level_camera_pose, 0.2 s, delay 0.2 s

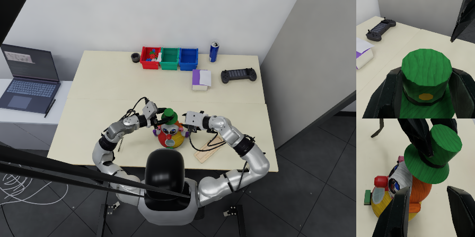R 9 762 394, -79 49 35, 17 -37 91, 35. L -57 764 425, 87 26 41, 43 -1 -90, 40. Camera 1058, -2 88 47, 100 2 0
R502690348421549535517463591035 L486691356587526541543499410040

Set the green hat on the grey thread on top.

L486694356588525541542500409000
